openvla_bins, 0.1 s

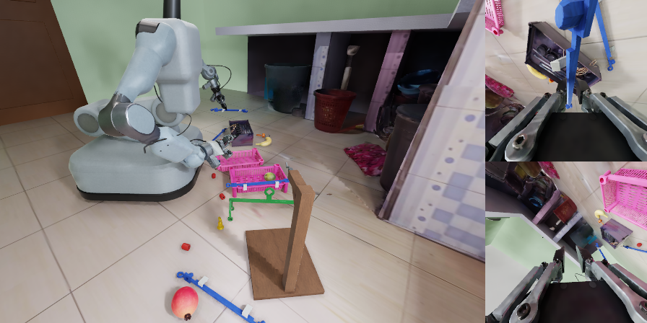R -34 -134 1119, 62 -39 68, -53 43 73, 24. L -137 -418 1663, 39 78 49, -63 -16 76, 16. Camera 712, 0 -87 -49

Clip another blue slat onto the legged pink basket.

128 128 128 128 128 128 61 132 137 110 112 127 125 0
